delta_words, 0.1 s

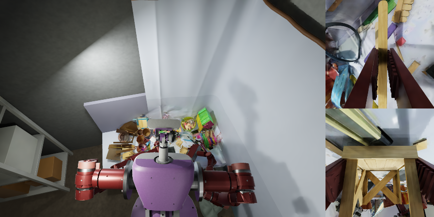R 194 1608 587, -57 74 36, -54 0 -84, 63. L -65 1572 673, 1 90 44, 80 26 -54, 10. Camera 1631, -1 83 56, 100 1 0

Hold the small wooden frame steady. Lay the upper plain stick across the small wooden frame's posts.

R right 0 close 3 L right 8 up 12 near 2 tipaway 0 close 3
